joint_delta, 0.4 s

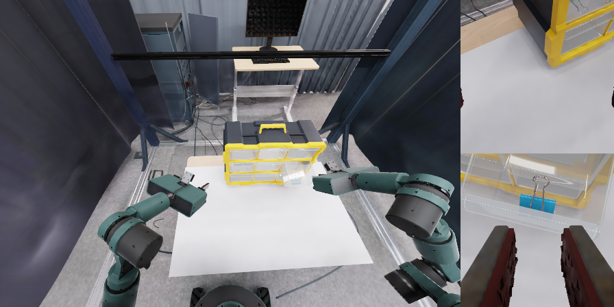R joints 143 -75 52 125 22 -110 -144, 543 -315 269, 55 15 -82, 27 -96 0, 17. L joints -90 -117 156 -133 46 91 0, 529 112 266, 68 -35 -64, -46 -89 0, 62. Base. Camera 261 -2 754, 63 0 -78, 0 -100 0

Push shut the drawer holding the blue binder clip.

R413529483509429612484494 L500500500500500500500501 B500500500
